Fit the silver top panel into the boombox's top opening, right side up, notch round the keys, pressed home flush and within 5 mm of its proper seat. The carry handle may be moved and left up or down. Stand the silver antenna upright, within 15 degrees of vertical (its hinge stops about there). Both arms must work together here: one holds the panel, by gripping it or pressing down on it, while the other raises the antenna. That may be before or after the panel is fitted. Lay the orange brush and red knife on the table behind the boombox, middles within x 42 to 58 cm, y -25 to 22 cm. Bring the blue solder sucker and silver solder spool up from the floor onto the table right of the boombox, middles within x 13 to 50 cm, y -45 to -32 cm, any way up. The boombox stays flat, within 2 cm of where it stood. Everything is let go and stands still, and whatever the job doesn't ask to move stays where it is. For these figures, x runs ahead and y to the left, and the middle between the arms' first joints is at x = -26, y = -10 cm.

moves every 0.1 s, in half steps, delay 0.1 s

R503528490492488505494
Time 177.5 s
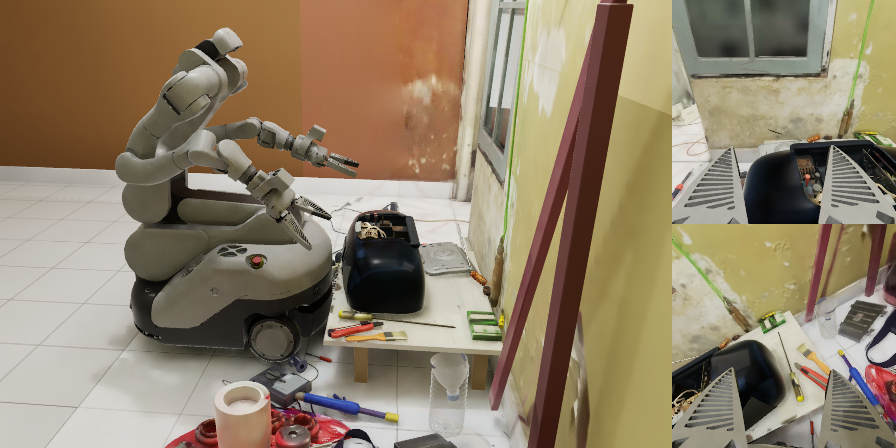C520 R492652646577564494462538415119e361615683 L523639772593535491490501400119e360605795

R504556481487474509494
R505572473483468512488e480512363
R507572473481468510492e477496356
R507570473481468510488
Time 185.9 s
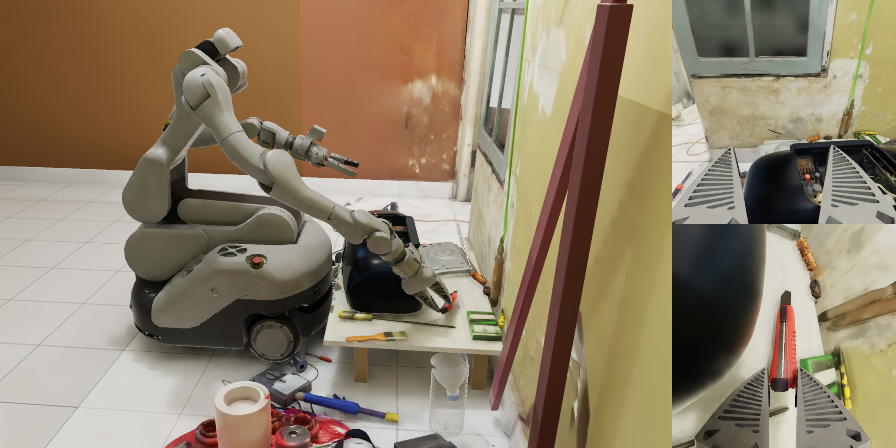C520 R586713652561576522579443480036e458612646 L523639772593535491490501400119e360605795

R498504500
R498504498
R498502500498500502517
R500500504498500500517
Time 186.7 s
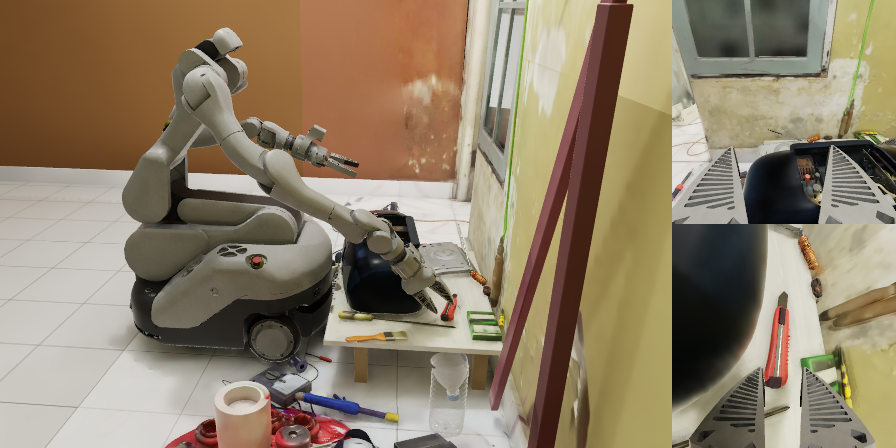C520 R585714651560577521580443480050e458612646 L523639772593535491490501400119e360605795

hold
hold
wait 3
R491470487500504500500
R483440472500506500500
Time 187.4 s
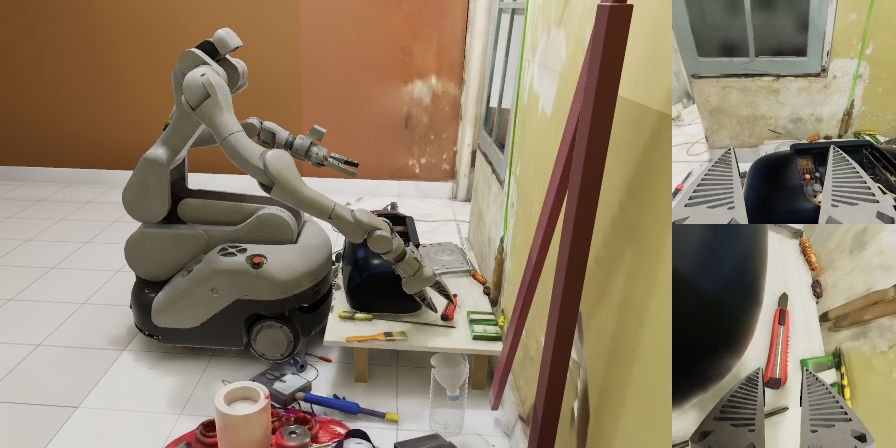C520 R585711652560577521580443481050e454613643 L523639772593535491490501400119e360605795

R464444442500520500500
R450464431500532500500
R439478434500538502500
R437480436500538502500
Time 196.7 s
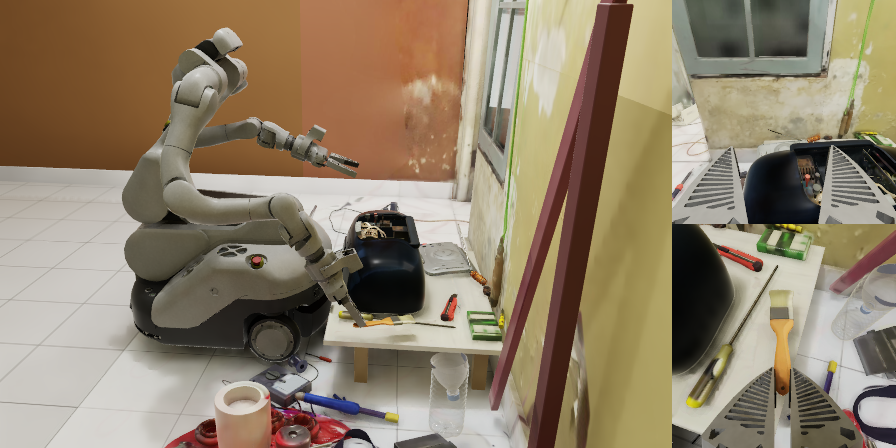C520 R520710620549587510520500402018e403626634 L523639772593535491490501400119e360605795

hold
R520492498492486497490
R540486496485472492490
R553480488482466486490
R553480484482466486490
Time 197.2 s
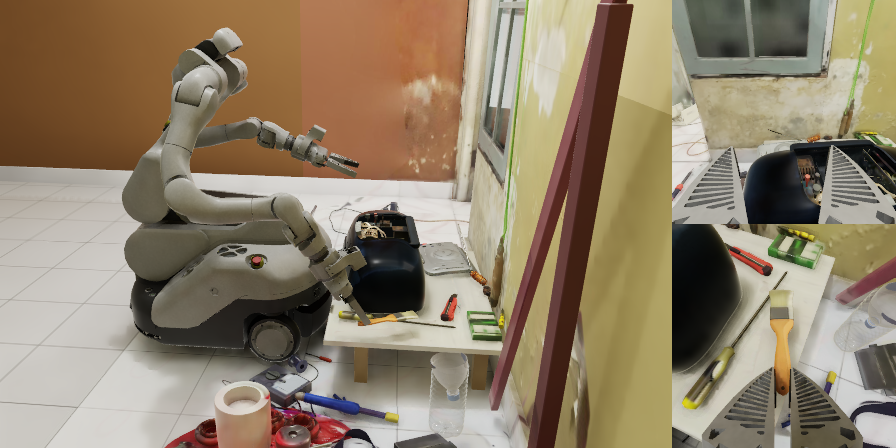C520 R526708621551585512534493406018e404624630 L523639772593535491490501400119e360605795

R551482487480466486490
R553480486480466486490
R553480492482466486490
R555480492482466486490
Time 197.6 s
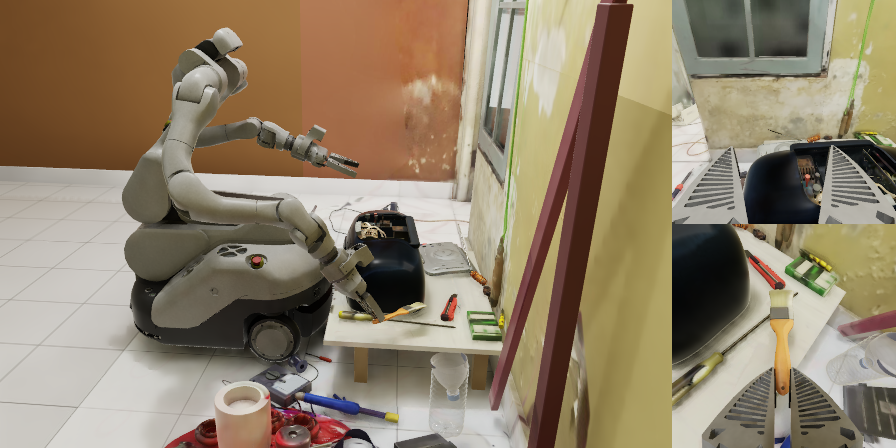C520 R535705620556582515554479418018e407620624 L523639772593535491490501400119e360605795

R558482500482466486490
R561484504482466486490
R564486513482466486490
R566488517482466484490
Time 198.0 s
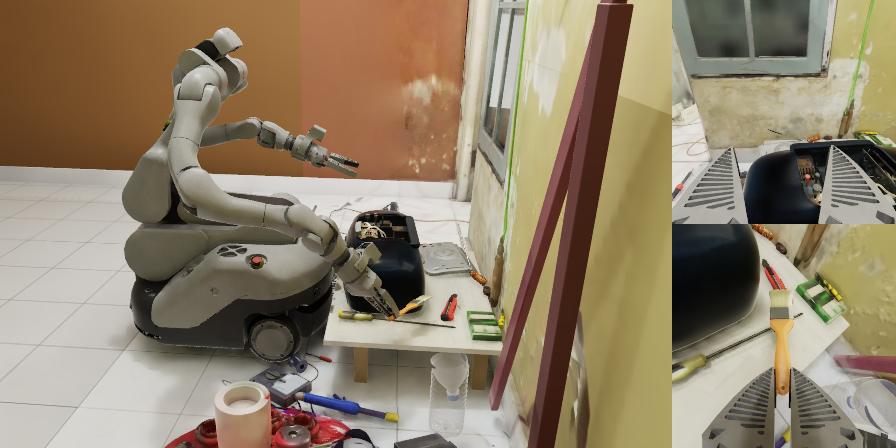C520 R546704621558579520569465436018e414618621 L523639772593535491490501400119e360605795

R569488523482466484490
R571490529482468486490
R574490534484466486490
R574490536484466484490
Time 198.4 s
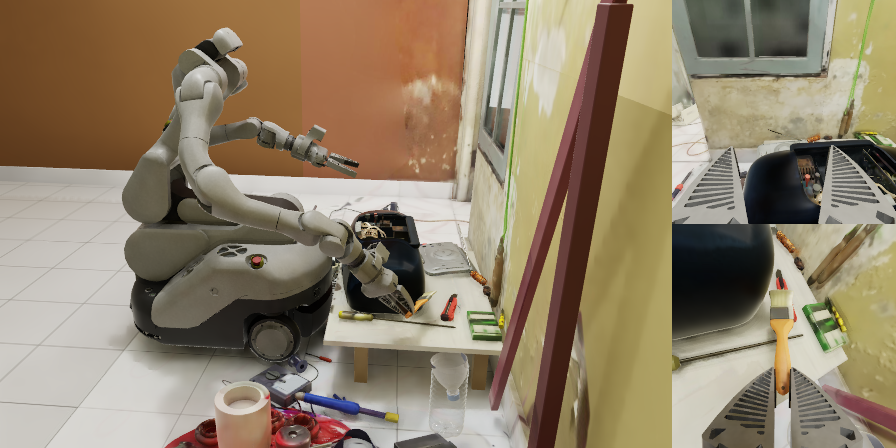C520 R558704627560576525577452458018e426617623 L523639772593535491490501400119e360605795

R572490535484468484490
R570492539486468485490
R563498548489474489490
R558502556491482491490
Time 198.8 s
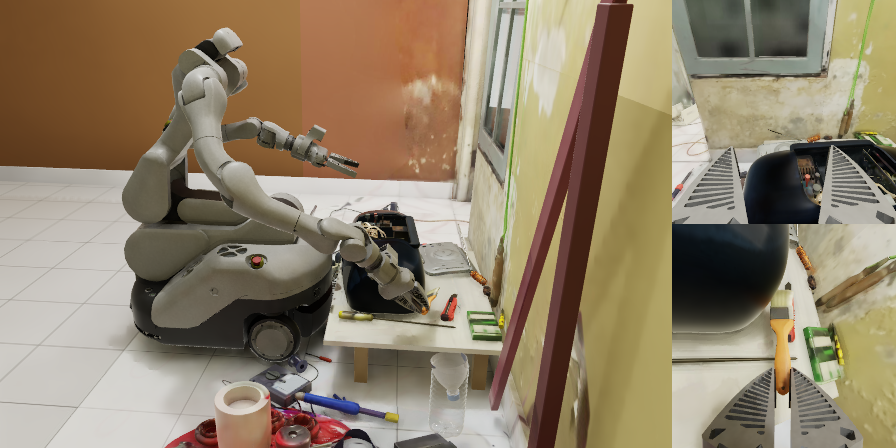C520 R570705634561573530579443480018e439615629 L523639772593535491490501400119e360605795

R544514570495490494490
R534524577498494496490
R523528568
R518528554
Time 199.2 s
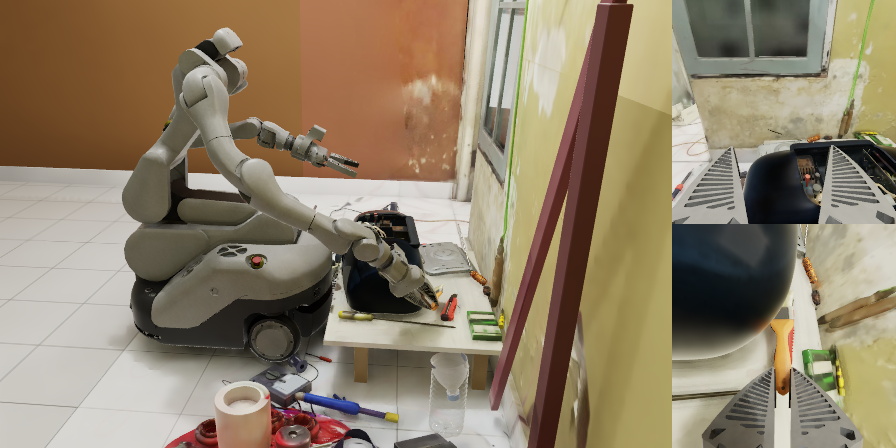C520 R576710647561572532578440485018e448615637 L523639772593535491490501400119e360605795

R512528535
R508528521
R503514512
R503502508
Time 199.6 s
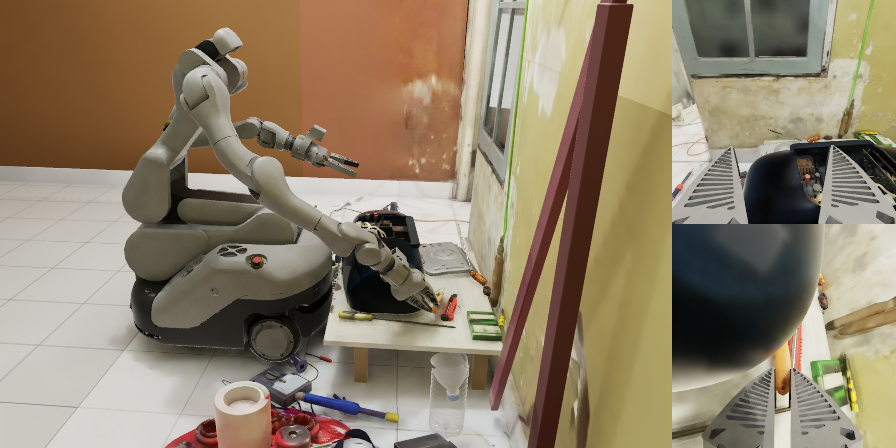C520 R578715651561572531579440484018e453615643 L523639772593535491490501400119e360605795

R502498504
hold
hold
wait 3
R500500502500500500517
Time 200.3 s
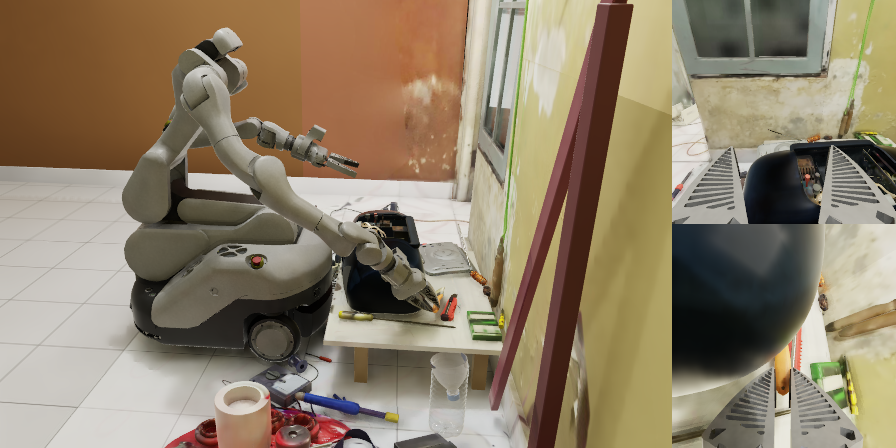C520 R578714652561572531578440485018e453614643 L523639772593535491490501400119e360605795

R500500502500500500517
R500500500500500500515
hold
hold
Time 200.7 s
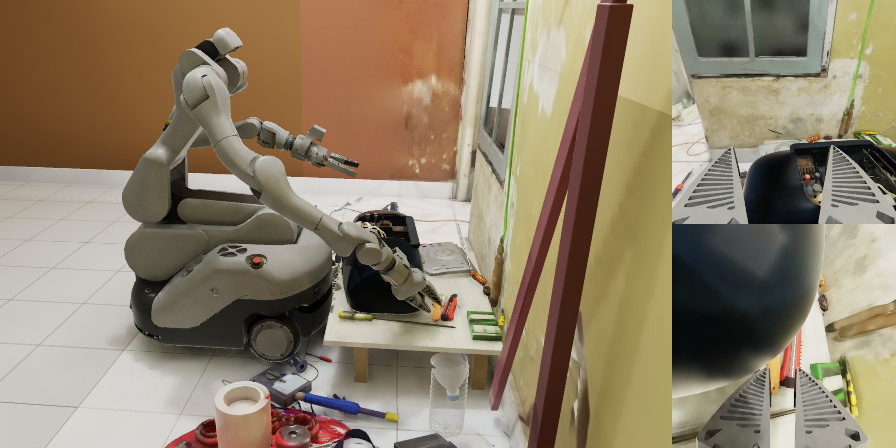C520 R578714652561572531578440485032e452615642 L523639772593535491490501400119e360605795

hold
R490474485500504500500
R488468483
R474454463500508502500
R453452439500528502500
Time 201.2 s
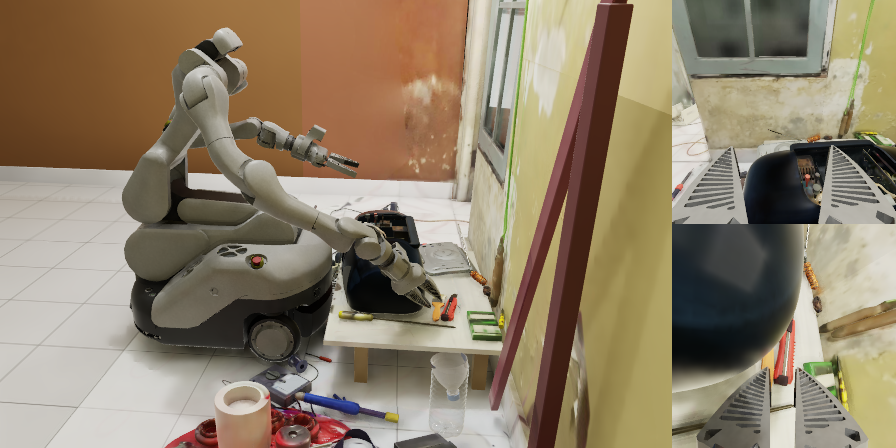C520 R577707650562572531578440483032e444617636 L523639772593535491490501400119e360605795

R458470446498526502500
R431488441498534504500
R430472425504546502500
R411480417507554505500
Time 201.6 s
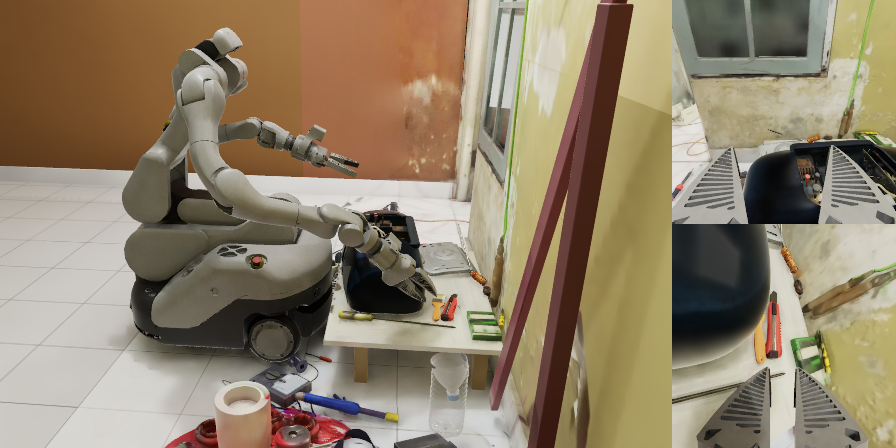C520 R569697637569571514570439464032e426621629 L523639772593535491490501400119e360605795

R402500428515552506500
R402508434523548504500
R400526444529546505507
R398532450531546505507
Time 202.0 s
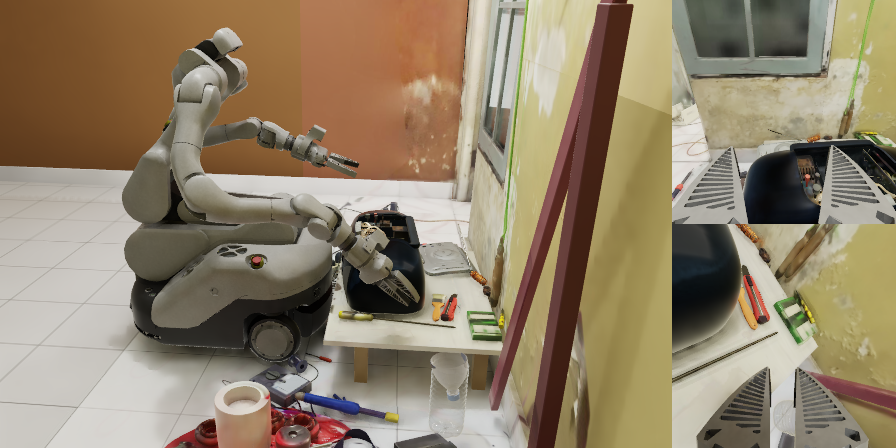C520 R552696622570571499553447434034e409624630 L523639772593535491490501400119e360605795

R399534454533544505507
R399534454535544504500
R400534452535544504505
R401532454535546504500
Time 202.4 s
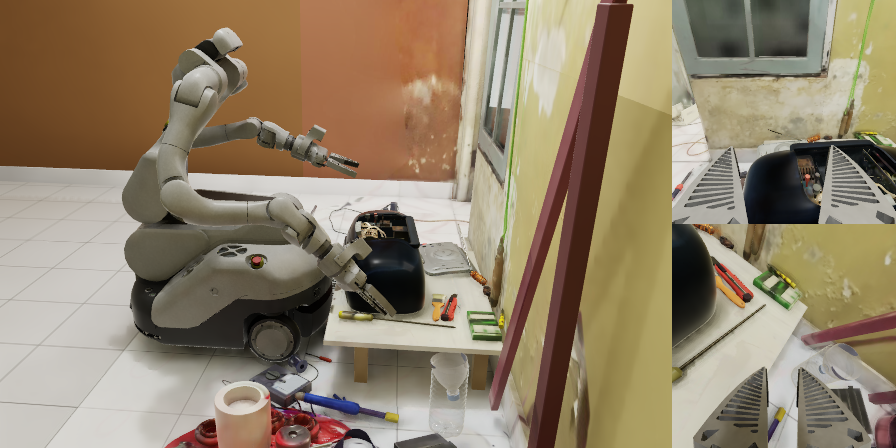C520 R534700611568573493528465411041e396626637 L523639772593535491490501400119e360605795

R403530454535546504506
R405530456534544502505
R407538462530540503506
R410546467526536503500
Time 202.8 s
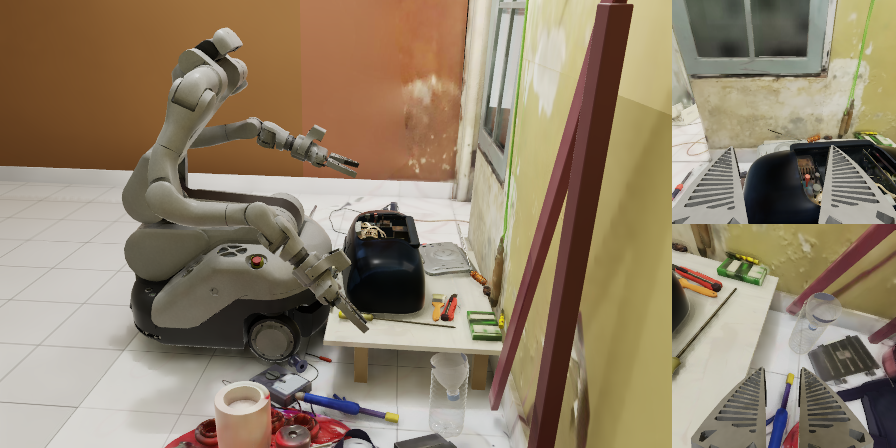C520 R517705600565575489499486401047e389628647 L523639772593535491490501400119e360605795

R413560477522528502500
R412576483518522502500
R413594491512516501500
R415604499508510501500
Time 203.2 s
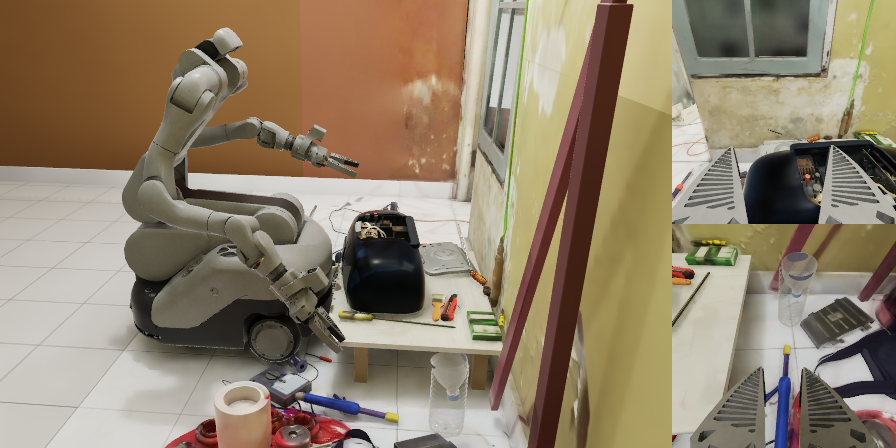C520 R501718597563577488483498401048e384628654 L523639772593535491490501400119e360605795

R416612505504506502500
R418616507
R419620511
R421618510
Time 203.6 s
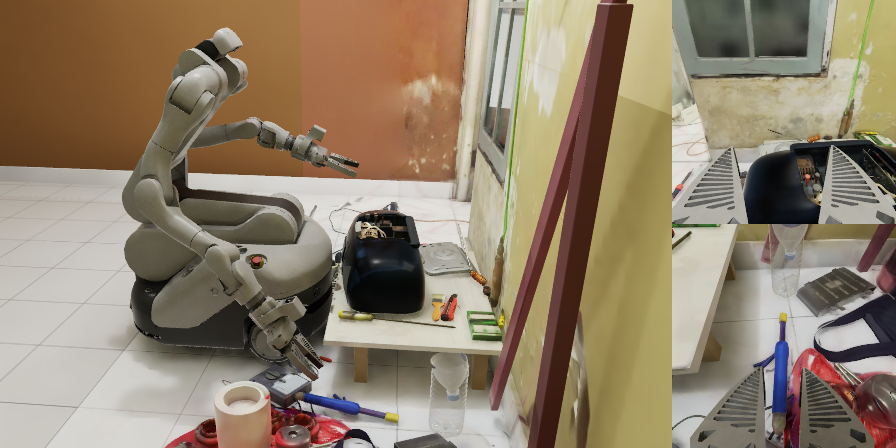C520 R485741597562577487481500402048e381628657 L523639772593535491490501400119e360605795

R456568507
R488522503
R504498502
hold
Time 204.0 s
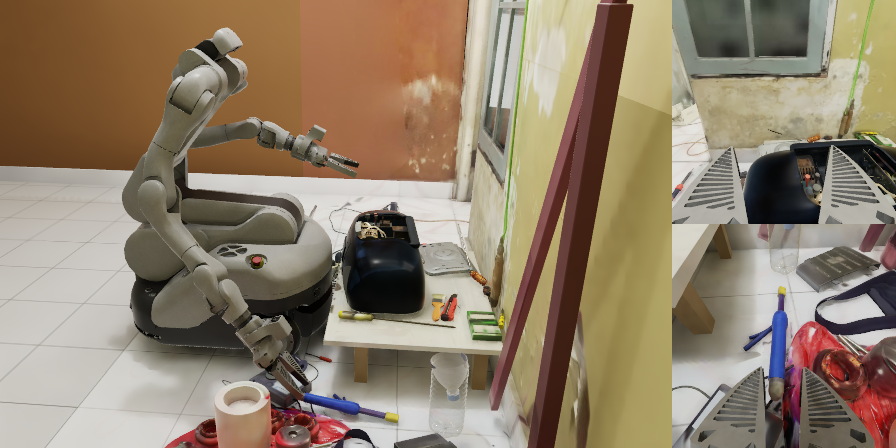C520 R479750598562577487480500402048e385629658 L523639772593535491490501400119e360605795

hold
R526524501500500502500
R551550503501504506500
R560552494
R557546490
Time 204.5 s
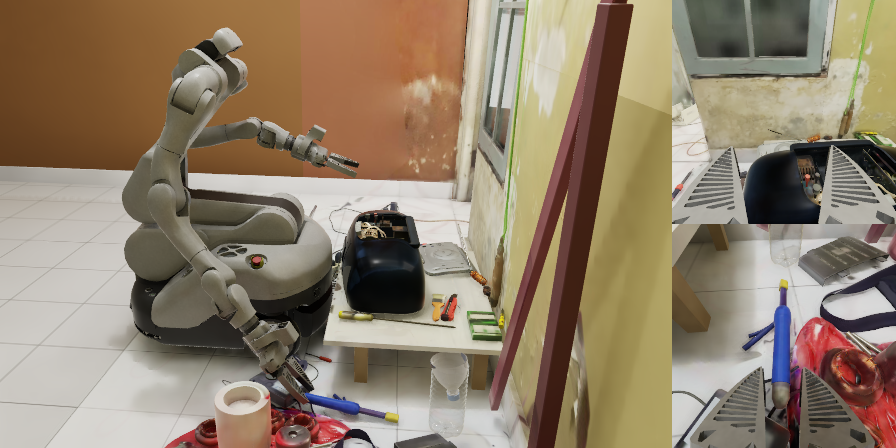C520 R485758599559579487479500402048e393630657 L523639772593535491490501400119e360605795

R537526488
R523508492
R510502495500500500460
R506504495500500502460
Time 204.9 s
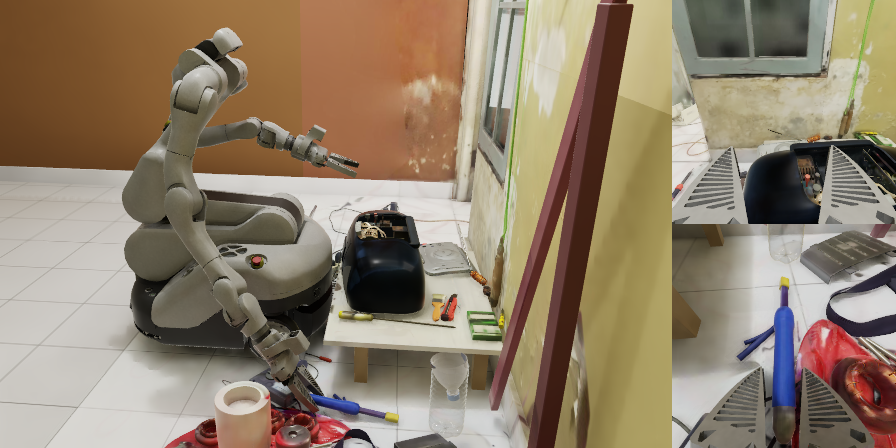C520 R490762598560579487479500402030e402632655 L523639772593535491490501400119e360605795

R504502496500500502470
R500502496500500500472
R498502498500500500472
R500500498500500500472
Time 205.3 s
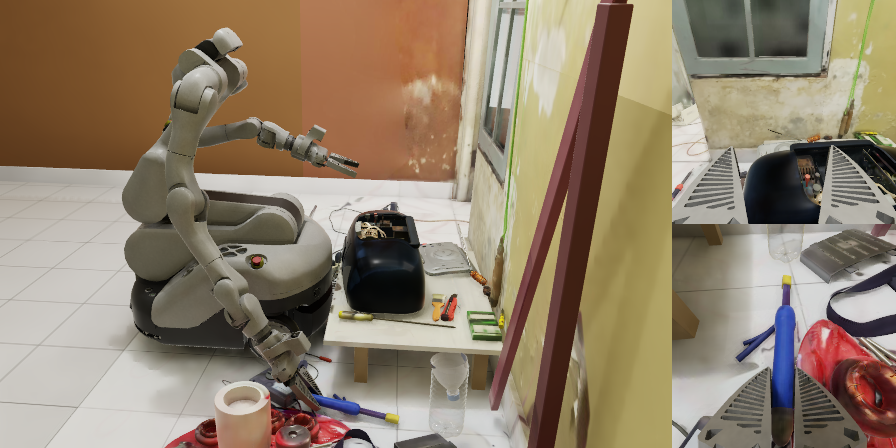C520 R490762598560579487479500402029e402631655 L523639772593535491490501400119e360605795

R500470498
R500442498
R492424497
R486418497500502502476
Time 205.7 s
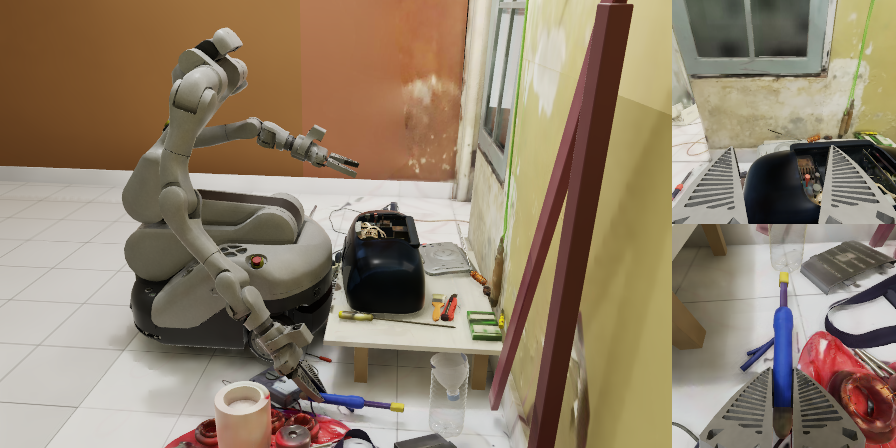C520 R493752598560579487479500402002e395631656 L523639772593535491490501400119e360605795

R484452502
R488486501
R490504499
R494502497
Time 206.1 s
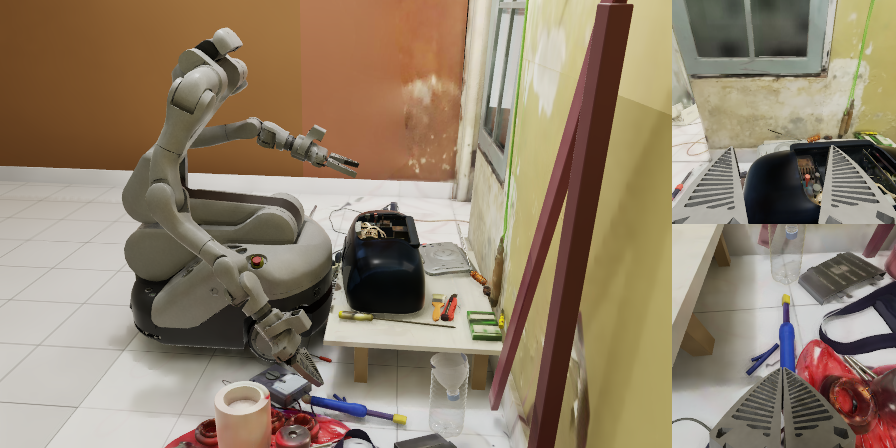C520 R491745598560579487479499402000e388630657 L523639772593535491490501400119e360605795

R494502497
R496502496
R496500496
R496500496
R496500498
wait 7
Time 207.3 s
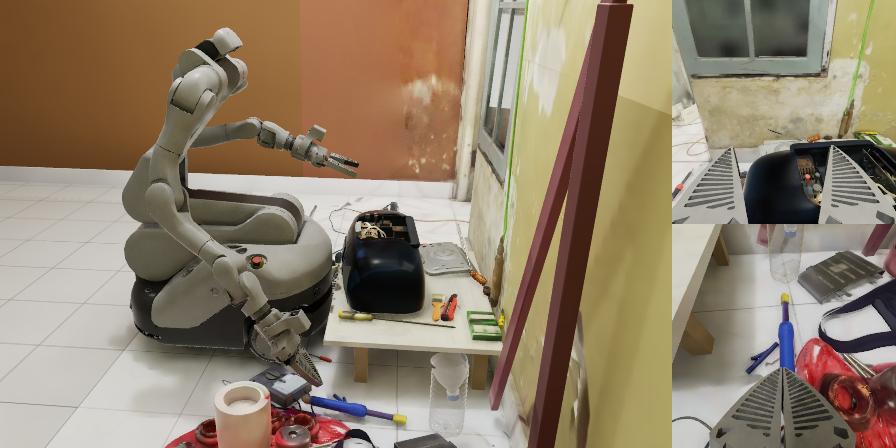C520 R490746598559579487479500402000e388630656 L523639772593535491490501400119e360605795

R491510495500498500540
R485522492500494500540
R483526488500496500538
R487522487500498498516
R515536490500498498508
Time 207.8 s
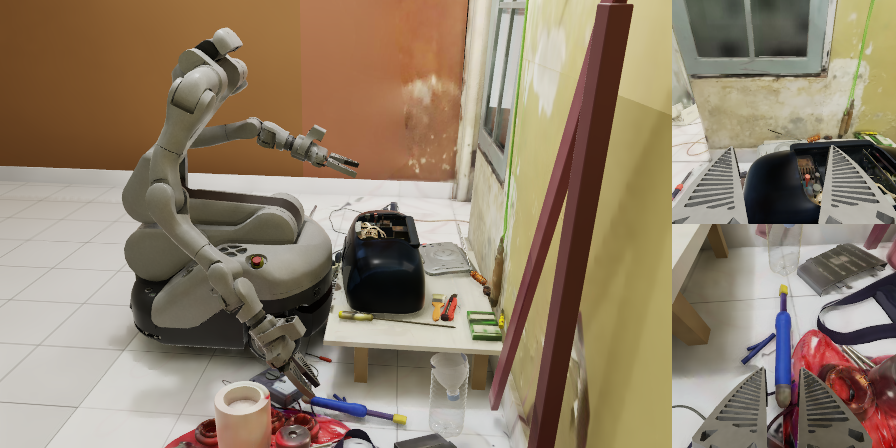C520 R486751596559580488480500402048e392630655 L523639772593535491490501400119e360605795

R539550488
R555548492
R555542490
R542524494
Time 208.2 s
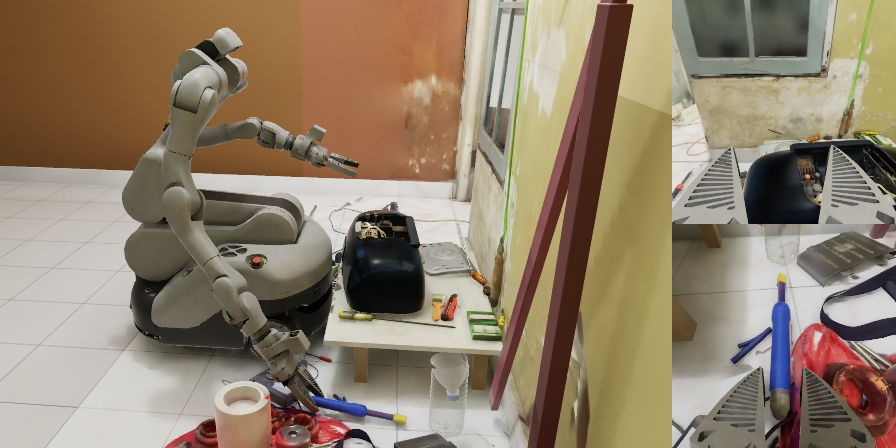C520 R491762595559580488480501402049e403631652 L523639772593535491490501400119e360605795

R530506495
R518500498498498500460
R512502501498498500460
R506502499498498500468
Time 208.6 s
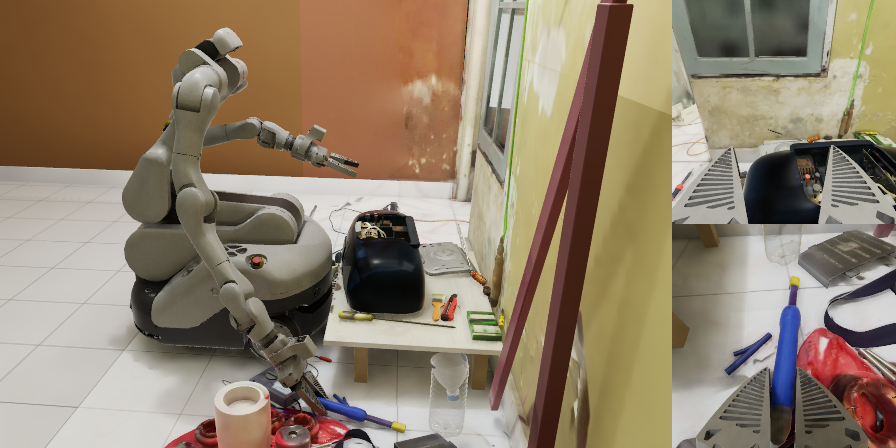C520 R495763594559579488479501402031e411631651 L523639772593535491490501400119e360605795

R504500500498498500469
R502500502498498500470
R502500502498498500470
R502494502
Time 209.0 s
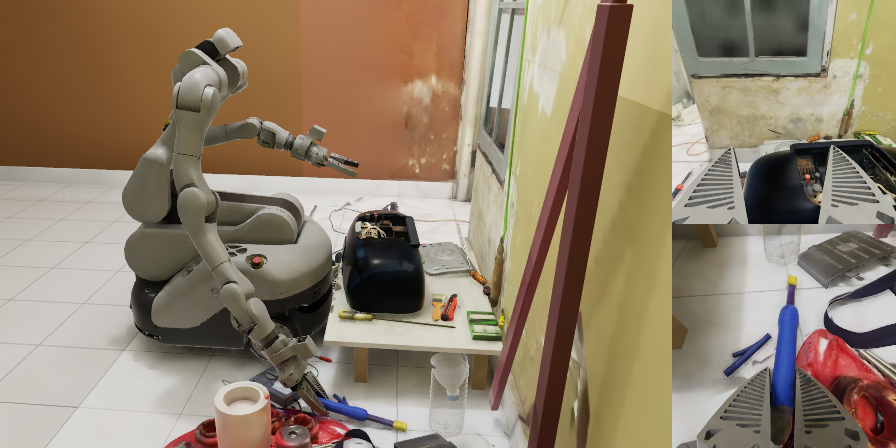C520 R495763594560579488479500402031e411631651 L523639772593535491490501400119e360605795

R502488502
R498476502
R496466502
R496450500
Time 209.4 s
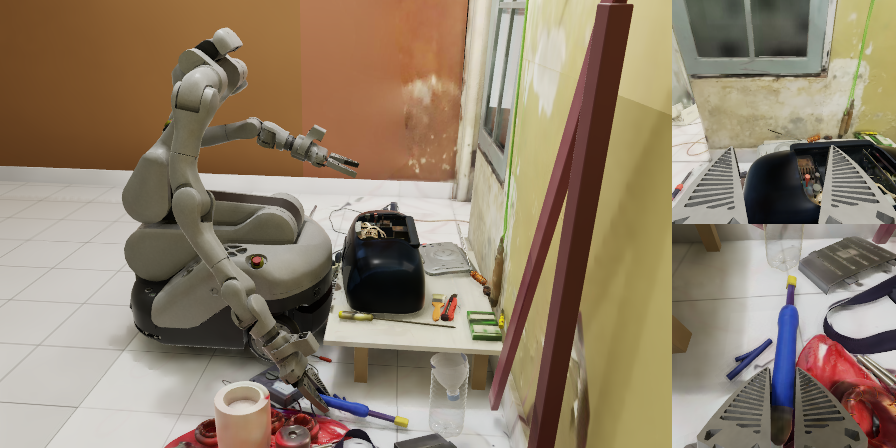C520 R496758594560579488480500402031e405631652 L523639772593535491490501400119e360605795

R494440503
R494462503
R492490503
hold
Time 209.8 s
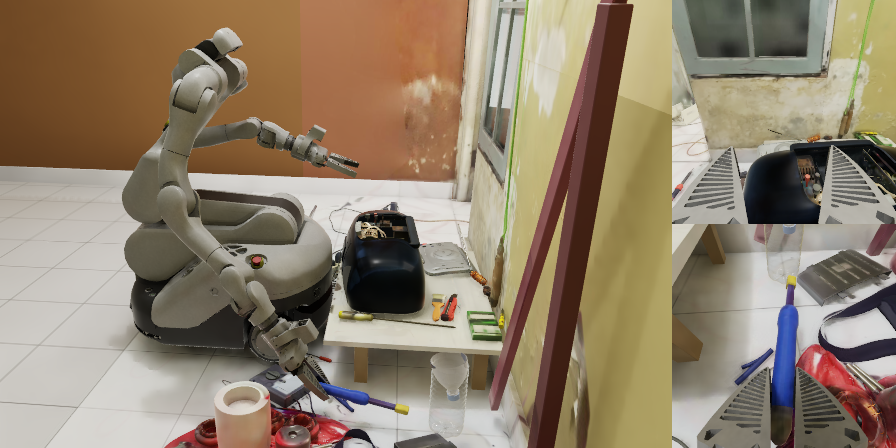C520 R496750594560579488480499402031e397631653 L523639772593535491490501400119e360605795

hold
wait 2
R498450502498496498490
R497402506496492496490
R491382509496488496490
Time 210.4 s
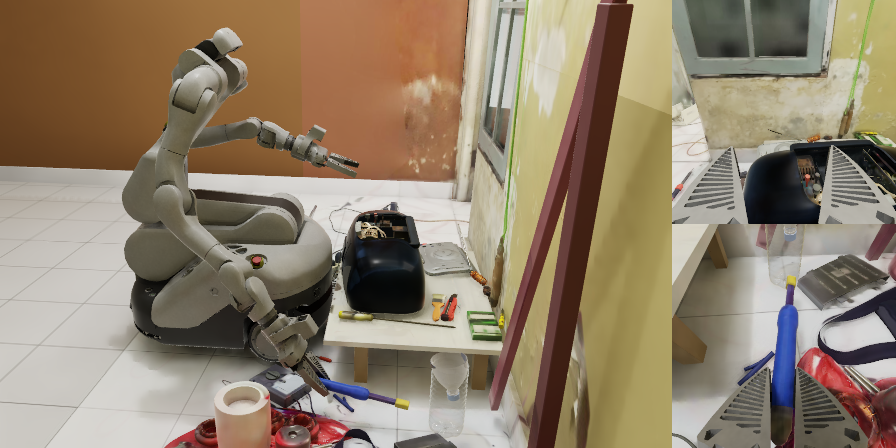C520 R497741594561578488482499402031e390629652 L523639772593535491490501400119e360605795

R485384510496488496490
R491380511492486497490
R494378517490484497490
R507378523486480497490
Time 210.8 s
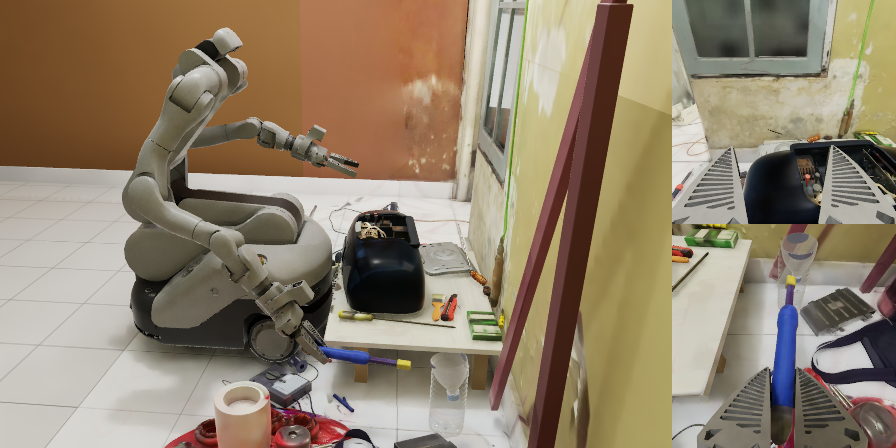C520 R496716596565575490491494401031e376624649 L523639772593535491490501400119e360605795

R517382530484476498490
R532382539477470496490
R543384544472464497490
R552382551468460497490
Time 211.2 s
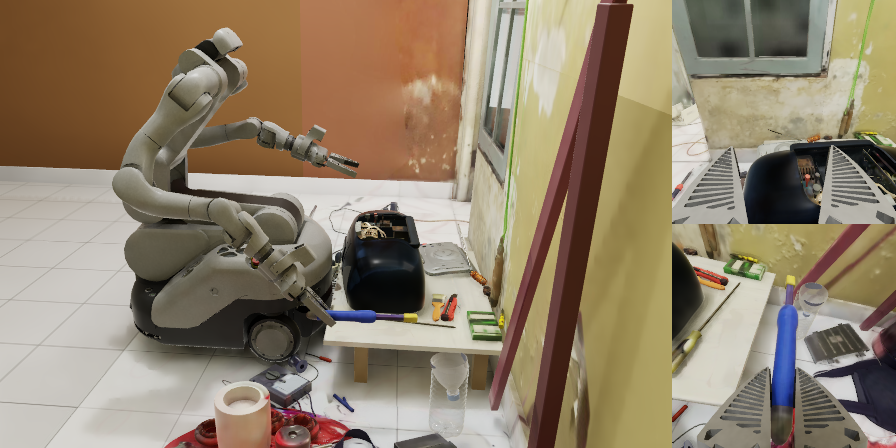C520 R502692602569572492510480403031e369618641 L523639772593535491490501400119e360605795

R556380556468458497490
R559384560466458498490
R560390558466460498490
R565404564466460498490
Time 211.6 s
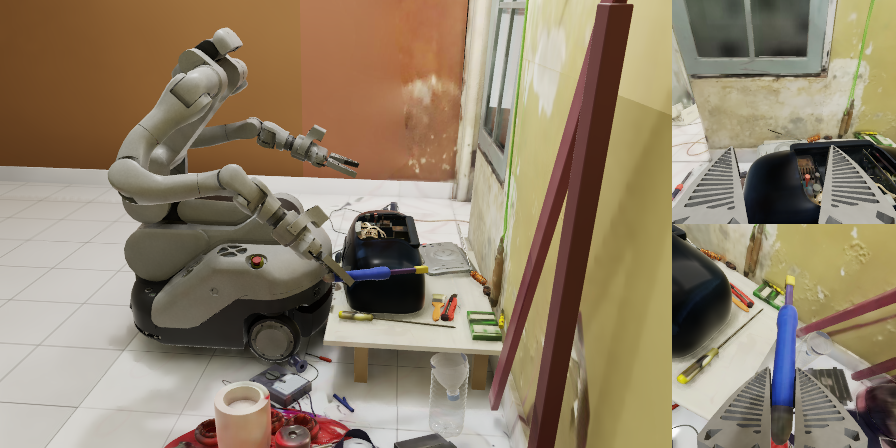C520 R513669613572570495535459416030e372612627 L523639772593535491490501400119e360605795

R571412565463458496490
R576428568461458496490
R578438572461460496490
R582450572459462496490
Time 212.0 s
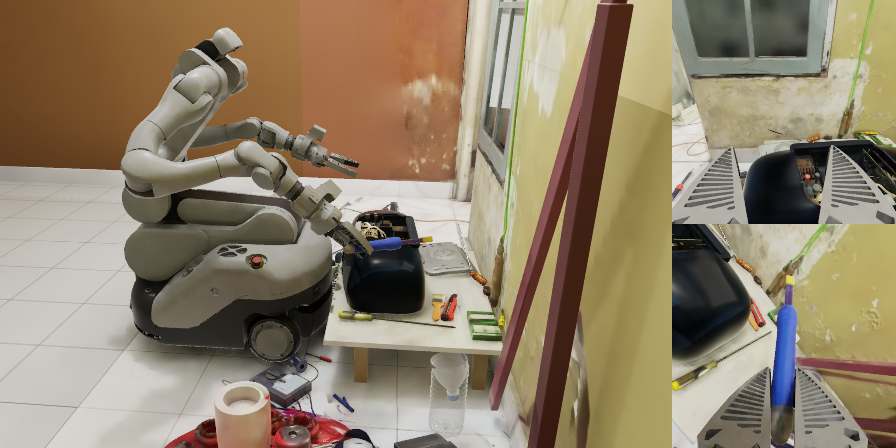C520 R526656628573568500555441440030e385604612 L523639772593535491490501400119e360605795

R588456573459462494490
R598454568457462491490
R605448561457462489490
R613440560458464486490
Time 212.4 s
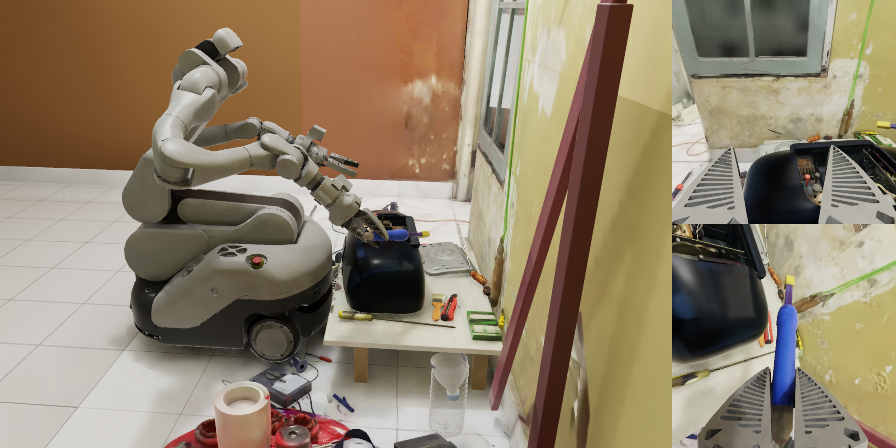C520 R538656645572569502567431474030e407598603 L523639772593535491490501400119e360605795

R622438566458462486490e622512517
R623436577458462486490e620520532
R614444588463462488490
R606452587465462490490
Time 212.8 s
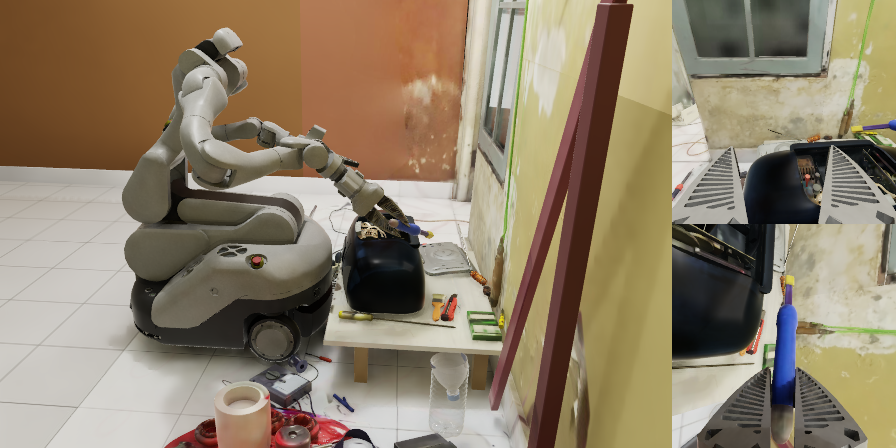C520 R557651660574567502566426512030e428600607 L523639772593535491490501400119e360605795

R598462586463462492490
R594470587461462492490
R594474589461462494490
R593486583461462494490
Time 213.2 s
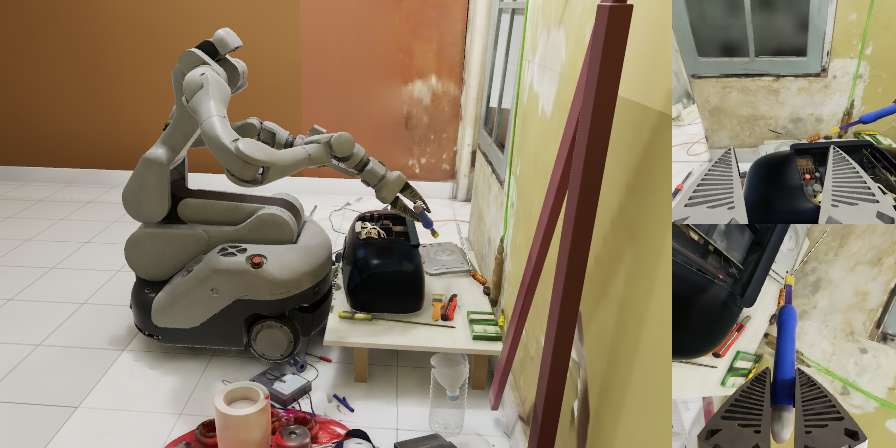C520 R575648677575566505556432547030e447600616 L523639772593535491490501400119e360605795

R592496575461462492490
R587518561461464492490
R584530549461466490490
R583546542461466490490
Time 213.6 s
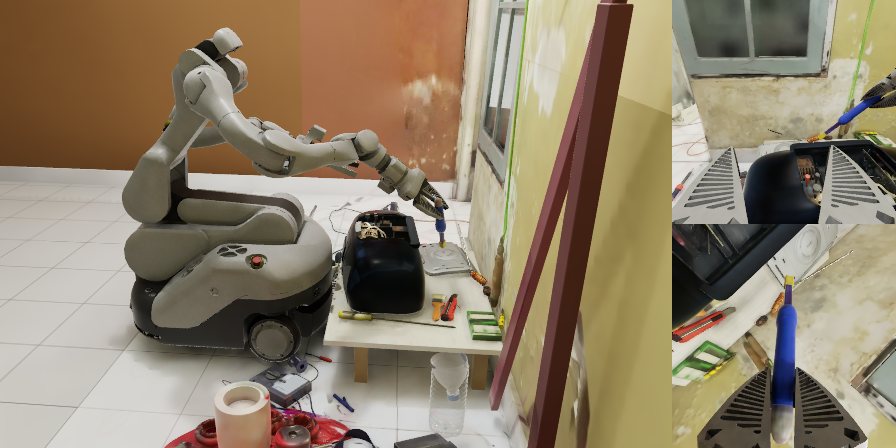C520 R591652689577563507538446576030e461597627 L523639772593535491490501400119e360605795

R584556537459466490490
R552532521473480495490
R519504510492494497490
R504496502
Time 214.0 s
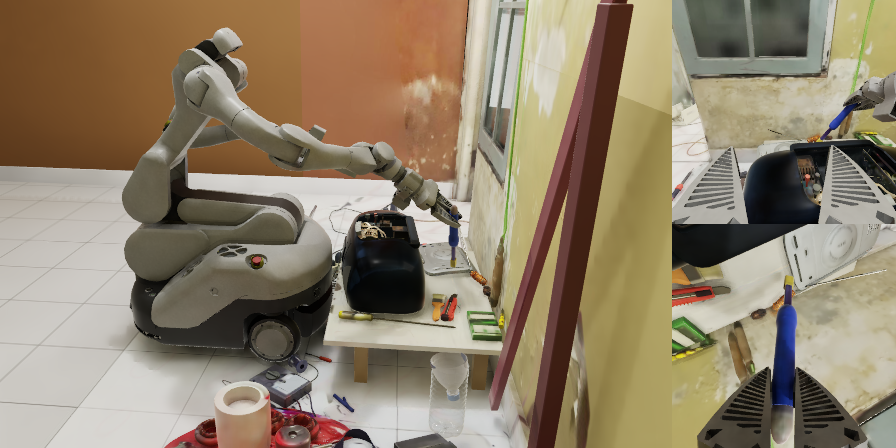C520 R602658695578562507524459588030e468596635 L523639772593535491490501400119e360605795

R502500496
hold
R502500496
R502500496
R502500496
R502500496
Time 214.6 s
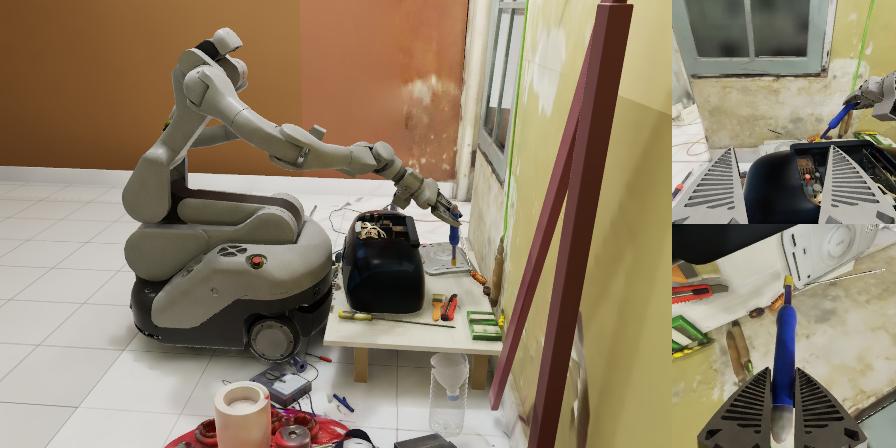C520 R602658695579561507524459588030e468596636 L523639772593535491490501400119e360605795

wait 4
R504524504
R509548511
R501558514
R497554510
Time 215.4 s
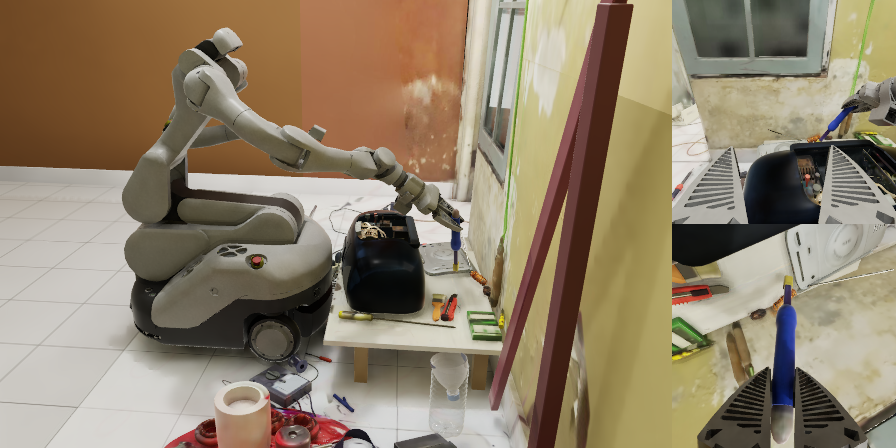C520 R603665695579561507523460588030e468598639 L523639772593535491490501400119e360605795

R498534516
R497518528
R500504538
R500504540
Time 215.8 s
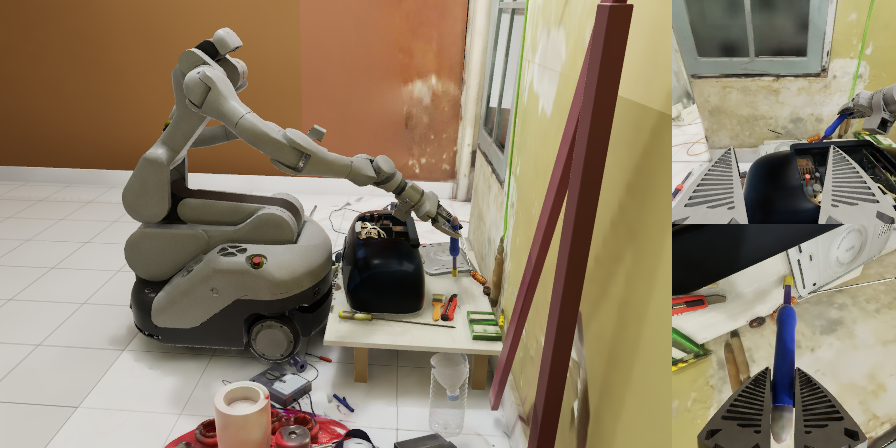C520 R603669699579561507523459588030e468600644 L523639772593535491490501400119e360605795

R502502542
R503500544
R502500542
R502498542
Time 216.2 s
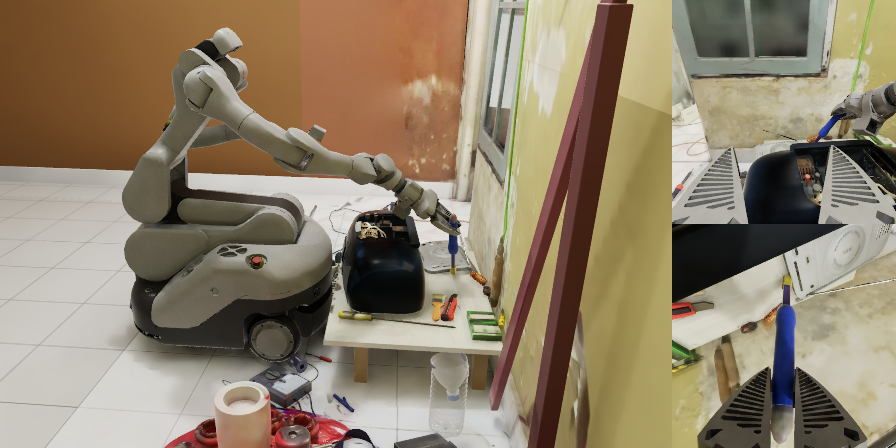C520 R604670707579561507524460588029e469601650 L523639772593535491490501400119e360605795

R504498542
R505496544
R505496544
R505496544
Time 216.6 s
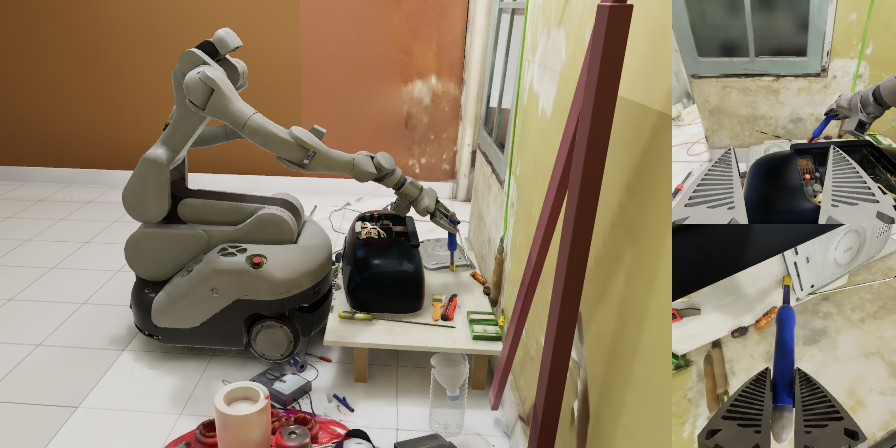C520 R604670714579561507524460588029e470601656 L523639772593535491490501400119e360605795

R503496528
R501496514
R502498504
hold
